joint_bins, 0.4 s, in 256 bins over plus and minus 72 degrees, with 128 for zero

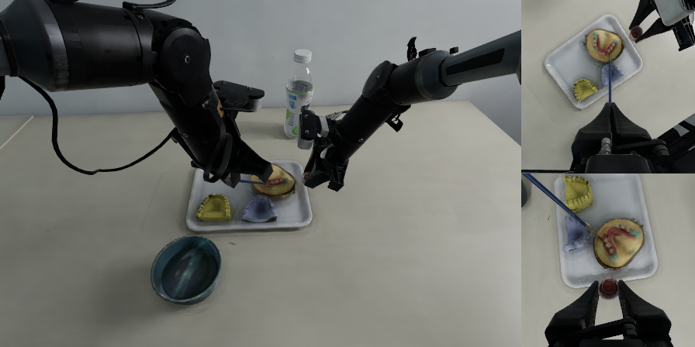R joints 12 118 -76 33 50 -92, 382 -125 62, 6 44 -90, 99 -12 0, 30. L joints -42 103 -79 -2 57 -8, 288 26 162, 21 -18 -96, -57 -82 3, 3. Camera -7 -18 464, 71 0 -71, -2 -100 -2

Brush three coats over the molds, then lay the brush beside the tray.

128 128 128 128 128 128 50 128 128 117 127 140 136 0
